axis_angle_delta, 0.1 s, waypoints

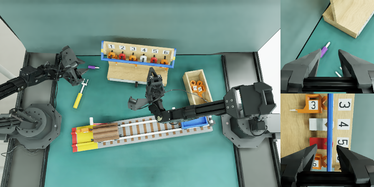R 192 -31 189, 97 20 -13, 13 -1 99, 34. L 254 261 123, 46 -60 -65, -86 -48 -16, 30. Camera -198 26 1035, 33 -2 -94, -1 -100 1

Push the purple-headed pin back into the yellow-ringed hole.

right position: 0.0 0.1 0.0; rotation: 0.91 -0.42 0.05 0.5; gripper: 3.4
left position: 1.9 1.5 -2.3; rotation: 0.21 0.32 -0.92 10.3; gripper: 3.2
